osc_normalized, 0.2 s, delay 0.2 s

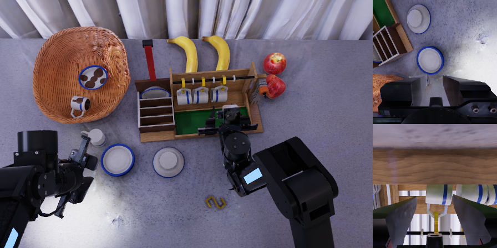R 519 -135 61, 98 0 -21, 0 100 0, 53. L 324 214 172, 30 -22 -93, -83 41 -37, 28. Camera 156 18 804, 40 -5 -92, -9 -100 1

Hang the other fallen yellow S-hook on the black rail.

[-0.189, -0.165, 0.151, -0.147, 0.091, 0.033, -0.26, -0.048, -0.214, -0.087, 0.059, -0.125, -0.615, 0.27]
